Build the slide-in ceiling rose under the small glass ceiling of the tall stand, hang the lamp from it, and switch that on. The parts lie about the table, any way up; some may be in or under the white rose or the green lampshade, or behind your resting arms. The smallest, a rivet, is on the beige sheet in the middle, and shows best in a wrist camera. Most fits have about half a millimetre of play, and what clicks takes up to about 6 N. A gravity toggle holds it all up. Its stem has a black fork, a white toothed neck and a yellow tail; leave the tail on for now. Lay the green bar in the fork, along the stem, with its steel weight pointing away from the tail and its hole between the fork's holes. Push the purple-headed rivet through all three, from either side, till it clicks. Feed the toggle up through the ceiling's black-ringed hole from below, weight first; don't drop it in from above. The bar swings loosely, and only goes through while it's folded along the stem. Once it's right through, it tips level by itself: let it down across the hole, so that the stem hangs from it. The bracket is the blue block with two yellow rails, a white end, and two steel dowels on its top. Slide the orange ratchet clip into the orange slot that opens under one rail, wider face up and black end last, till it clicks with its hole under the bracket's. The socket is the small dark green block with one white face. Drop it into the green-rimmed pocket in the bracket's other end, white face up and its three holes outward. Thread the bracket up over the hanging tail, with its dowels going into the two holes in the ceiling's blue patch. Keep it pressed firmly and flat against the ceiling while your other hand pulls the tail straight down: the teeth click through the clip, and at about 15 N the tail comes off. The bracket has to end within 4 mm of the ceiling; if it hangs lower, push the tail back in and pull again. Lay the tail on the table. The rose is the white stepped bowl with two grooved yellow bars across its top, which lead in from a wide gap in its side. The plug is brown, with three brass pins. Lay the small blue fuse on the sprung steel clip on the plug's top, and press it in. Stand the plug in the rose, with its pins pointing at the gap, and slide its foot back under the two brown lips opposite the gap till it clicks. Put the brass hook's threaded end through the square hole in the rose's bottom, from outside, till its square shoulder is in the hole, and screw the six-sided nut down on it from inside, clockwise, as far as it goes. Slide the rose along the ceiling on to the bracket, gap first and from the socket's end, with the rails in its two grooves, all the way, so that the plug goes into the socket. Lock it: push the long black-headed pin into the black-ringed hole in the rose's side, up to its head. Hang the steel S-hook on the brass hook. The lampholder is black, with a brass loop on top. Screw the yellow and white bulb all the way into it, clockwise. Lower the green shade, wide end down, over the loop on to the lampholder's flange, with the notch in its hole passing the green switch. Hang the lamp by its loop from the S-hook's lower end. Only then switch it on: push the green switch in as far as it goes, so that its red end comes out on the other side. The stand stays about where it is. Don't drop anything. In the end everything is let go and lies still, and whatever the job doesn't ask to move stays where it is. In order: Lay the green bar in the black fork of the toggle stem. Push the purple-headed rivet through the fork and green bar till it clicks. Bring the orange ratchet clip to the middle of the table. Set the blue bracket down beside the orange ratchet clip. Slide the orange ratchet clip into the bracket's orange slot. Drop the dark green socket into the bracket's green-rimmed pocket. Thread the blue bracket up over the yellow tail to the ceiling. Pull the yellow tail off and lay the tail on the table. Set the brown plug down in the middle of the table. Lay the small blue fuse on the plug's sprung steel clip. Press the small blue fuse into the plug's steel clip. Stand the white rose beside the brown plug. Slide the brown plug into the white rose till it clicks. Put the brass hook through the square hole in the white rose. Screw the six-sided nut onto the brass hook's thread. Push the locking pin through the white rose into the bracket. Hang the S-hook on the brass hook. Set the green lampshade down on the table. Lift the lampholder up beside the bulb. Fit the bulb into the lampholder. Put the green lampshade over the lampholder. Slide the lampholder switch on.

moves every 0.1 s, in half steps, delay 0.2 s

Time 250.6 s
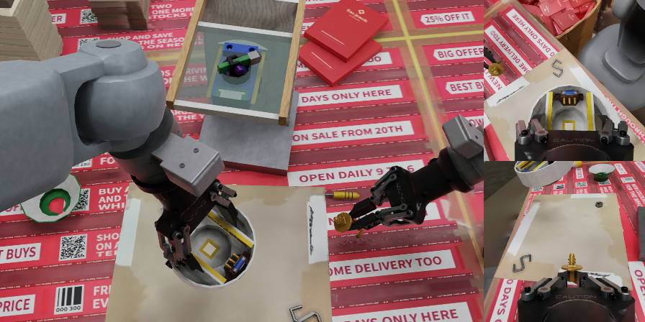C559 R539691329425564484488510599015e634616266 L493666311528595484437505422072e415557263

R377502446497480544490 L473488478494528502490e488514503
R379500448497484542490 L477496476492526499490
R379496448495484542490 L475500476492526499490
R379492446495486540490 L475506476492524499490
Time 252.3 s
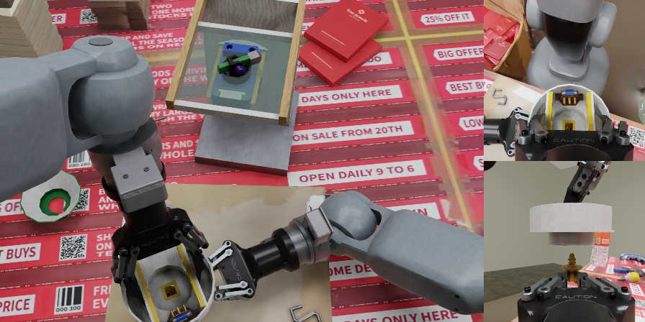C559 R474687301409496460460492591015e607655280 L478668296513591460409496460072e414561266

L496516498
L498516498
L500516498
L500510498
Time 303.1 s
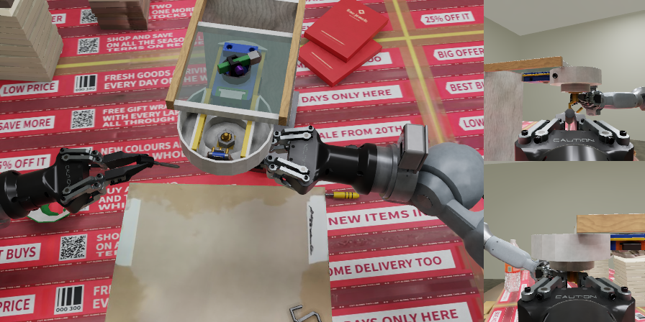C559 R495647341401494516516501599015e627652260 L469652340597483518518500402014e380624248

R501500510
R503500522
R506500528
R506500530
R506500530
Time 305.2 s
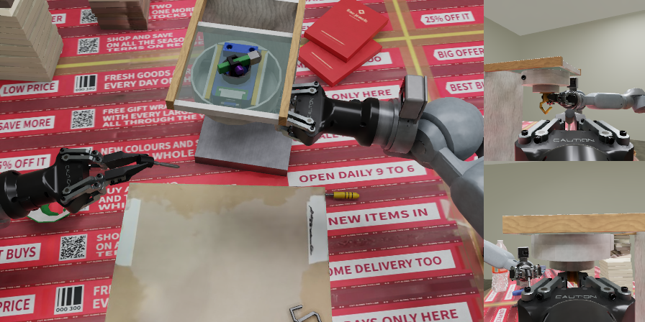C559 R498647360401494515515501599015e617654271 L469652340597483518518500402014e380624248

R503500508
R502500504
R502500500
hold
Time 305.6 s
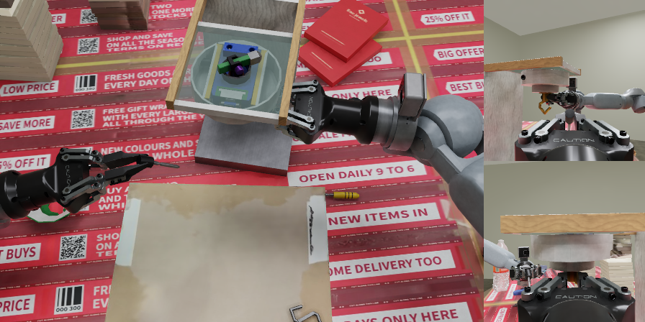C559 R498647360401494515515501599015e617654271 L469652340597483518518500402014e380624248

hold
hold
hold
L493490522485500489490
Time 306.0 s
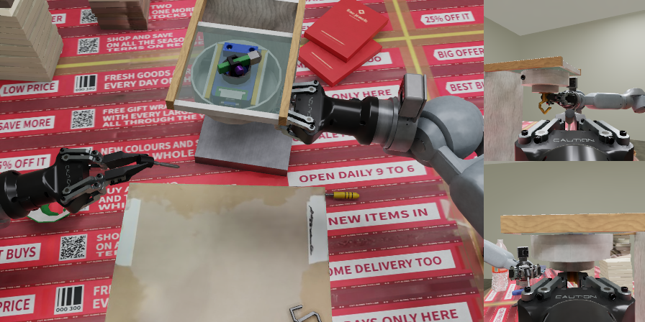C559 R498647360401494515515501599015e617654271 L469652340597483518518500402014e380624249

L485480541467498480490
L490474561456500469490
L493466572448502463490
L509464579446506460490
L513458581449506459490e534546536
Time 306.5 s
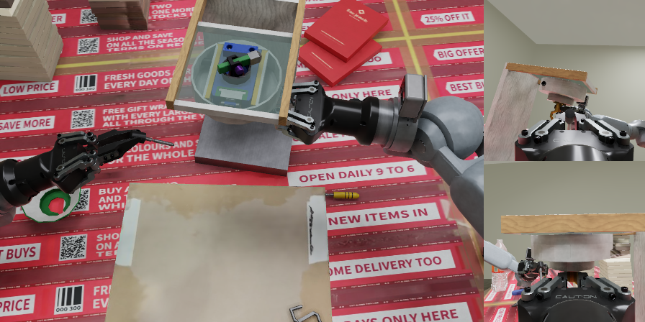C559 R498647360401494516516501599015e617654271 L466647351592469525514466407014e384628253

L525458578455508459490e538550537
L527456576460508461490
L526462560472508472490
L519474541481506481490
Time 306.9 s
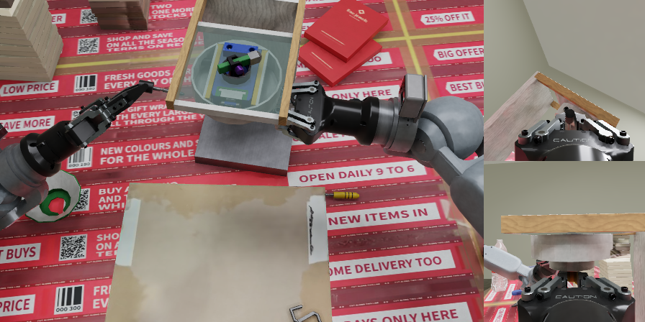C559 R498647360401494516516501599015e617654271 L469640366583455533497437422014e390634260

L507488520491502491490
L506498506e504512500
Le502512496
hold
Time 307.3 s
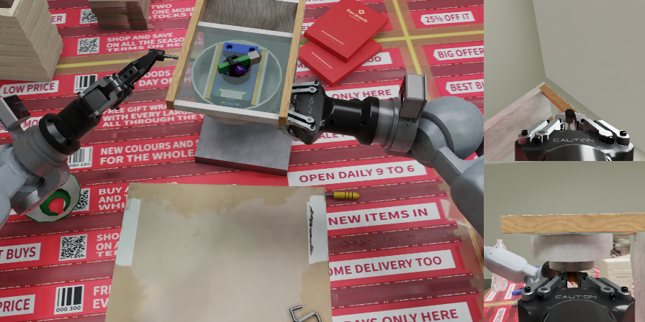C559 R498647360401494516516501599015e617654271 L472635373579450536486429431014e394636265

hold
hold
hold
hold
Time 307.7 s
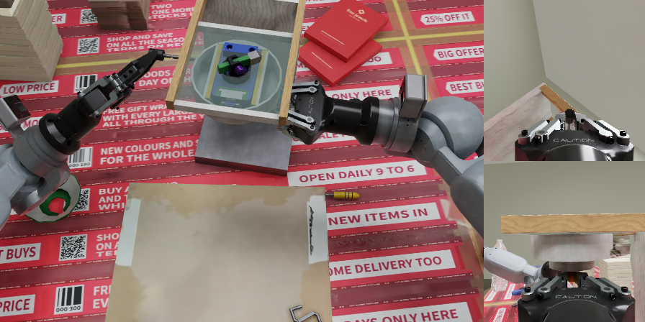C559 R498647360401494516516501599015e617654271 L472635373579450536487429431014e394638264

hold
L504500494
L509500491
L508500493
L506498496
L506498496
L508500497
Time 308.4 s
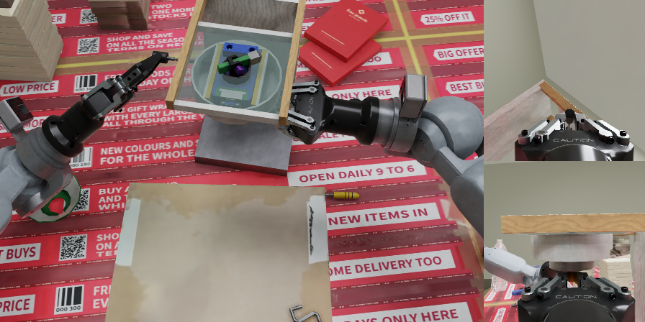C559 R498647360401494516516501599015e617654271 L473635372579450536487429431014e394638263

L508500497e500514494
L508500497e500514494
L506500496
L506500496
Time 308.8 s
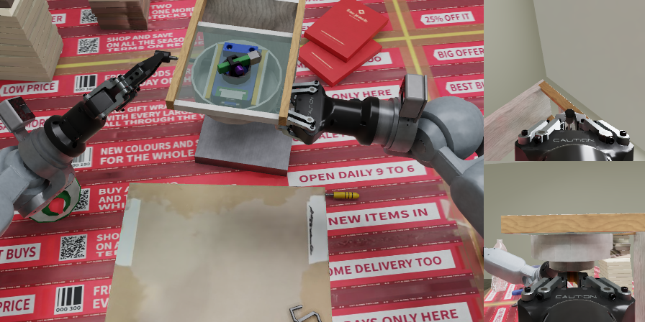C559 R498647360401494516516501599015e617654271 L474635372579450536487429431014e394639263

L506500496
L504500496
L504500496
L502500496
L502500496
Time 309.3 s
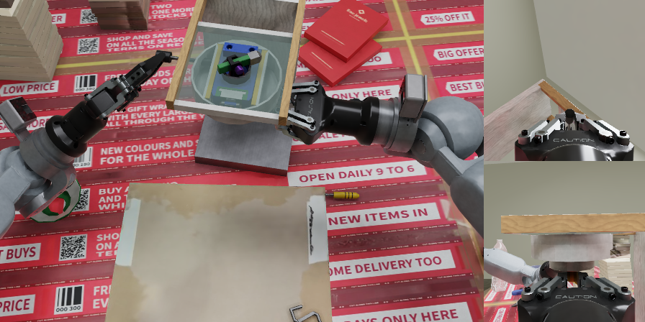C559 R498647360401494515515501599015e617654271 L475635372579450536487429431015e394639263

L502500496
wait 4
L508502497
L518502495
L524500496
L524500498
L524500496
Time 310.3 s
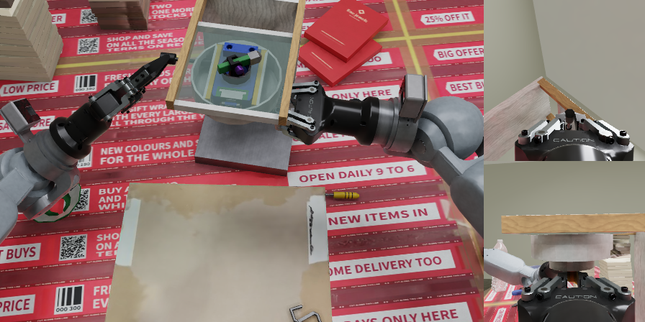C559 R498647360401494516516501599015e617654271 L477635371579450536487429430014e394640263

L522500495
L522500497
L522500497
L524500496e506514498
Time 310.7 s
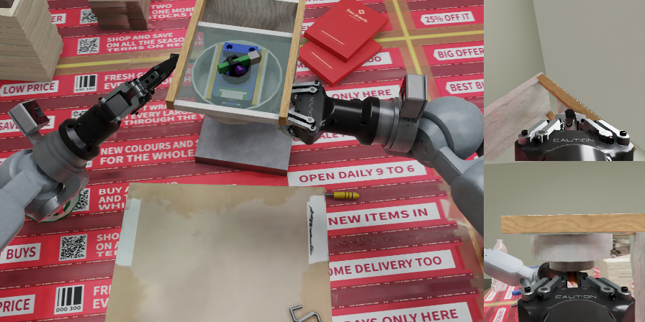C559 R498647360401494516516501599015e617654271 L479635370579450536487429430014e394640263

L524500496e506514498
L518500497
L522500495
L520500495
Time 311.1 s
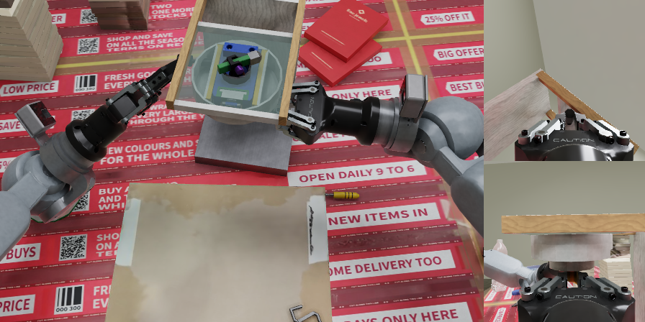C559 R498647360401495516516501599015e617654271 L482635370578450537487429430014e394642262

L520500495
L506500498
L504500498
L504500498
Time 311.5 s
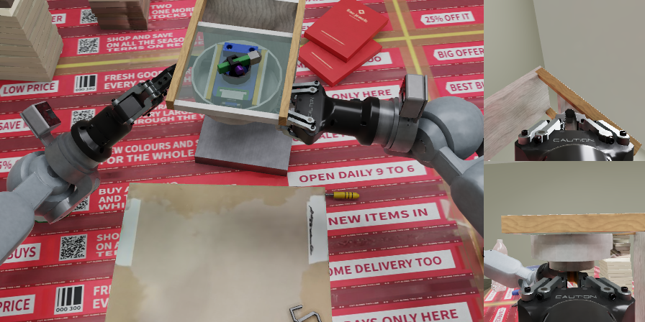C559 R498648360401495516516501599015e617654271 L484635370579450536487429430014e395642263

L504500498
L504500498
L504500498
L504500498
L504500498
L504500498
L504500498
L504500498
L504500498
L504500498
L504500498
L504500498
L504500498500500500514
L504500498500500500508
L504500498500500500506
L496500506
L484508501
L472514496
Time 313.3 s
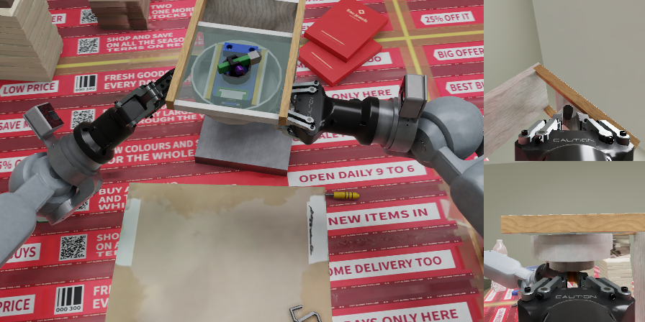C559 R498647360401494516516501599015e617654271 L485635369579450535486430430022e394642262

L464520496
L464520498
L476514502
L486508507
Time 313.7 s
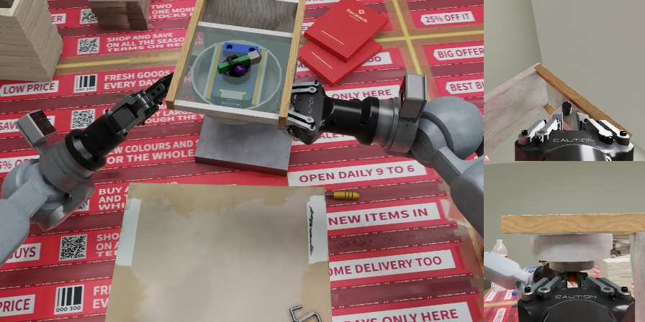C559 R498647360401494516516501599015e617654271 L480638366579449535486430430022e393642261

L493502508
L493502508
L493502508
L493502508
L493502508
L495500508
L496500506
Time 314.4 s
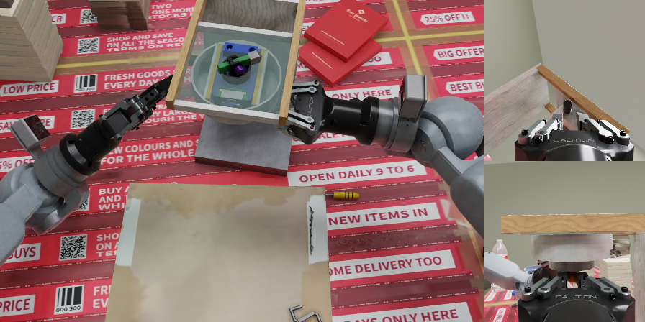C559 R498647360401494516516501599015e617654271 L479639366579450535486430430022e393642260

L498498504
L498498502
hold
hold
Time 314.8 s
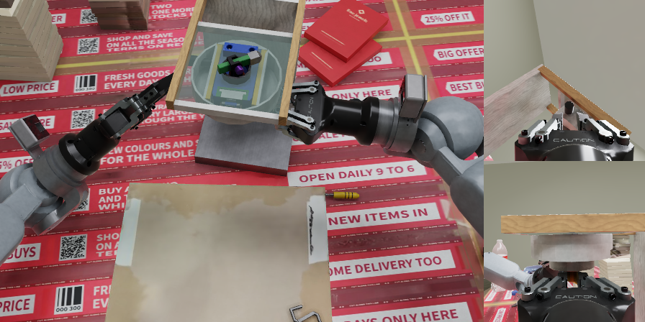C559 R498647360401494516516501599015e617654271 L479639366579450536487429430022e393642260

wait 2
R500500498500502500516
R500500498500502500516
R498500496500500500514
R495502492500498500505
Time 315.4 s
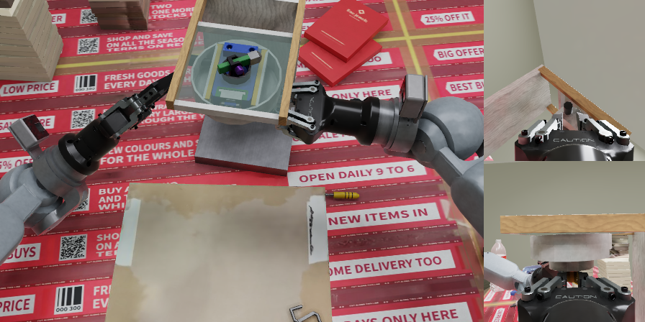C559 R499647360402494517517501599021e618654271 L479639367579450536487429430022e393642260

R495502492
R495502492
R495504492
R495504492
R495502492
R513504491
R529504488
R541506491
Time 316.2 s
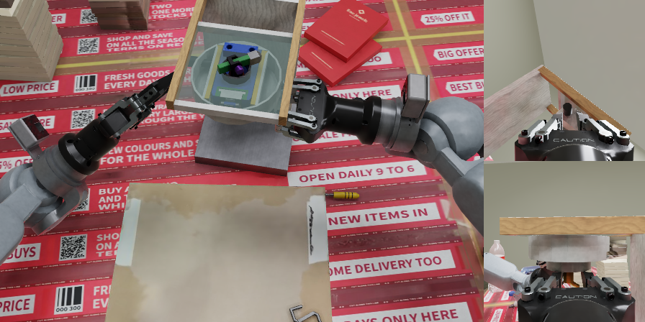C559 R500647360402494517517501599030e619654270 L479639367579450536487429430022e393642260

R539508488
R523508489
R506508494
R494506494
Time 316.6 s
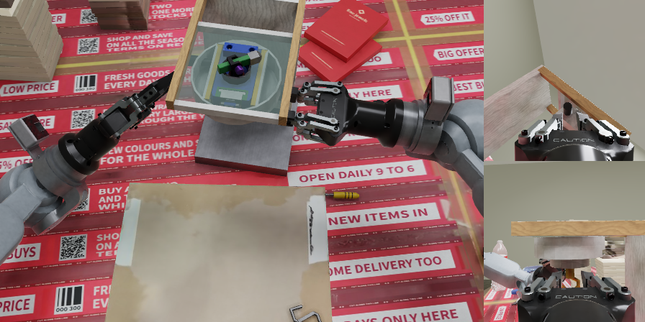C559 R507647359402494517517501599030e622653267 L479639367579450536487429430022e393642260

R494506494
R496506494
R496506494
R496506494
R496506494
R496506494
R496504496
R498504498
hold
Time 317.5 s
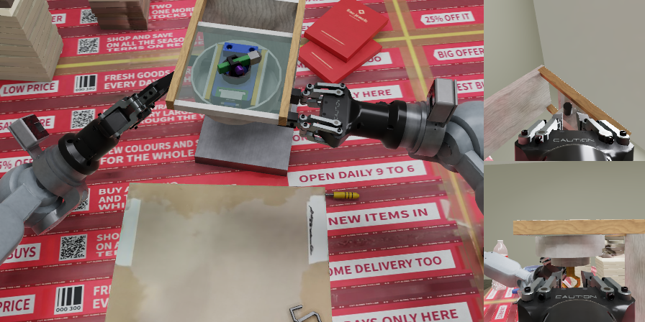C559 R507647359402494517517501599030e622653267 L479639367579450536487429430022e392642259

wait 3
L505520480505498518521
L511540461512496537521
L514556439517496553515
L527564428520498561500
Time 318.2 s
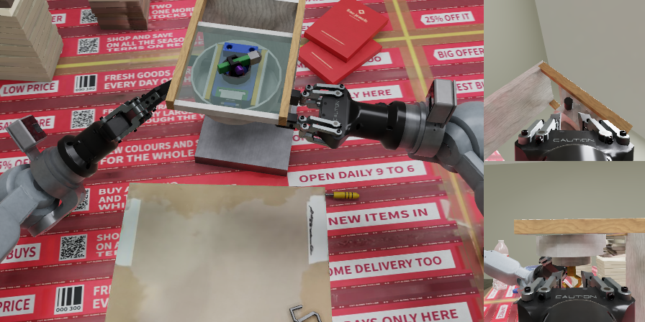C559 R507647358402494517517501599030e622653267 L479643363584459536498431427038e389639256

L533556424524504564500
L539552424524508564500
L543548427524512564500e474462462
L545548425524516562500e482470469
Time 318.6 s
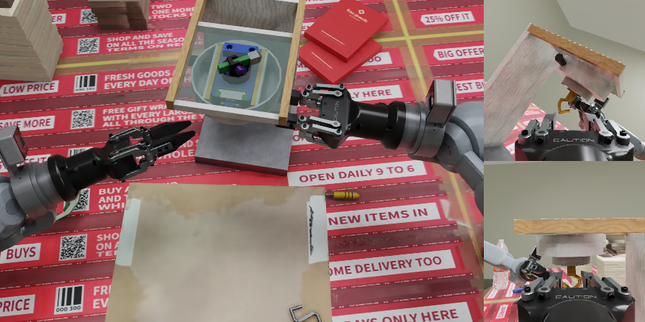C559 R507648358402494517517501599030e622653267 L485655350595497532527451417042e381629248

L549538429526520560500
L551538431526524560500
L555544431522530560500
L557546432520532557500
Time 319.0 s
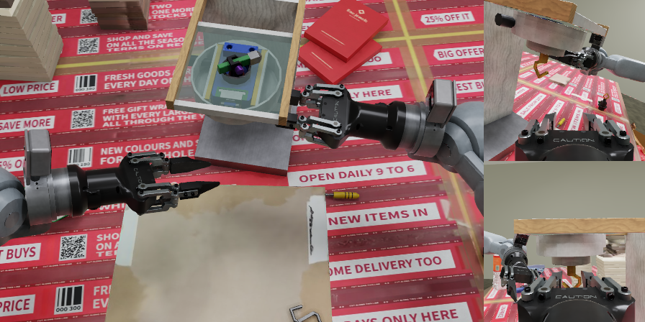C559 R507648358402494517517501599030e622653267 L493665337591535524532481407042e378621245

L557546432520536555500
L555552429516540555500
L557556430512544555500
L557558432513546553500
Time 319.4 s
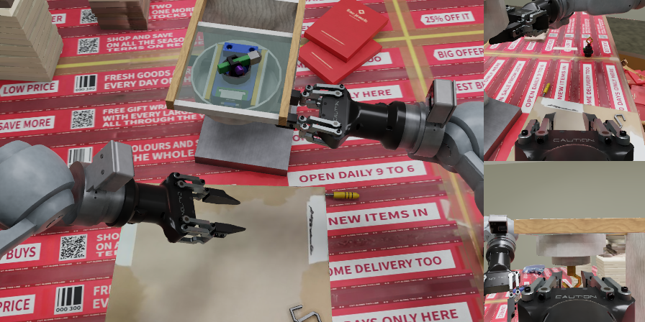C559 R507648358402494517517501599030e622653267 L504675324573568511510505401042e384613255

L555564431509548551500
L550568433505548548500
L544568443501546544500
L537566450500540538500e631436581
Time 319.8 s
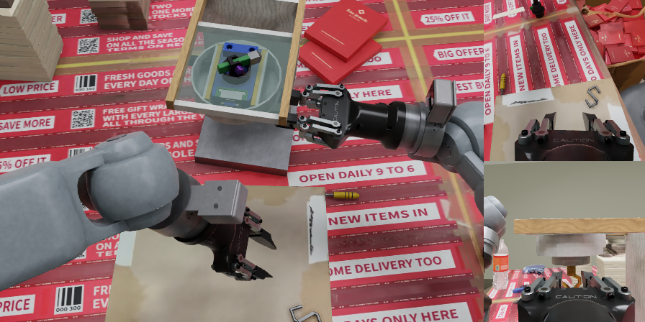C559 R507648358402494517517501599030e622653267 L515688310545589496474509404042e400603274

L524552465498528528500e609440555
L514540477499522520500
L503522492499510512500
L500508500
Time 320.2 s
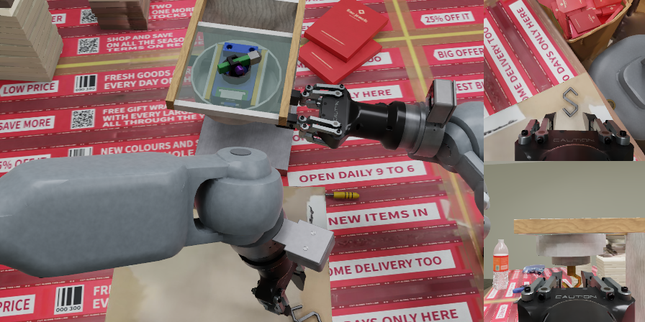C559 R507648358402494517517501599030e622653267 L521697302525596488453501412042e419594286

L496502506
L496504502
L496504500
L498502500
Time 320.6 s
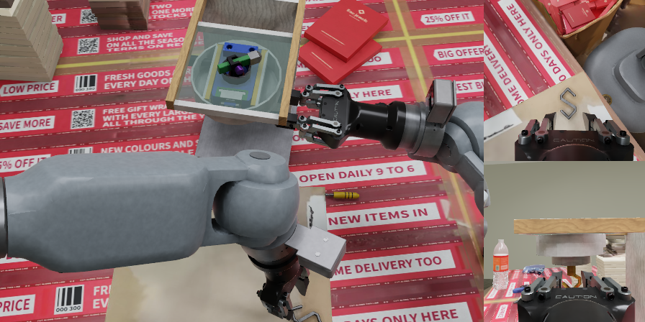C559 R507648358402494517517501599030e622653267 L522699301522597487450500413042e423593288

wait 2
L504520498500498498500
L508538499
L506542494e519508509
L508532499e523496510
